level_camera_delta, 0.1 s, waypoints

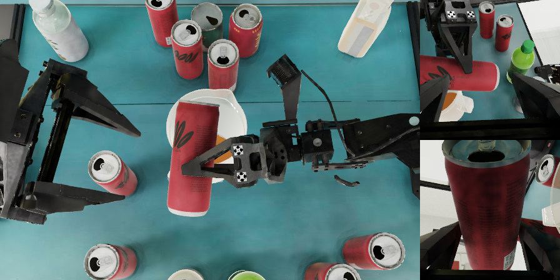R -24 537 123, -97 21 -7, 18 93 31, 55. L -95 419 99, 85 50 -16, -18 -1 -98, 64. Camera 807, -1 96 28, 100 1 0

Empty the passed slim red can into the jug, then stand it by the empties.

R497496505434515495488 L500500499500500500501
